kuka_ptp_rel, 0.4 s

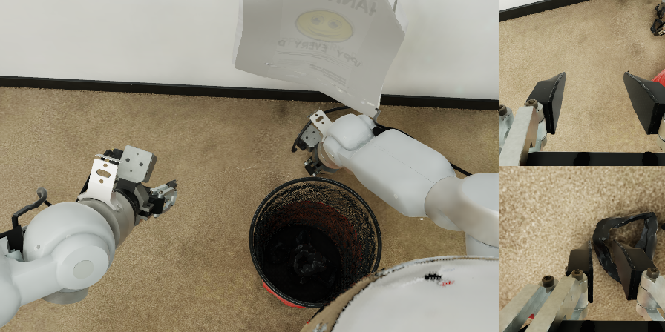R joints 0 83 -72 32 71 -35 -7, 547 -73 13, 16 13 -98, 63 -78 0, 23. L joints -24 -8 77 -135 -100 20 -43, 383 225 372, 55 -16 -82, -27 -96 0, 55. Camera 115 65 1180, 34 1 -94, 4 -100 0

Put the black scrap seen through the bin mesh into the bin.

R: PTP_REL {A1 0.45, A2 0.22, A3 -2.19, A4 -0.25, A5 1.95, A6 0.81, A7 0.06}
R: GRIP(0.0)
L: GRIP(55.3)
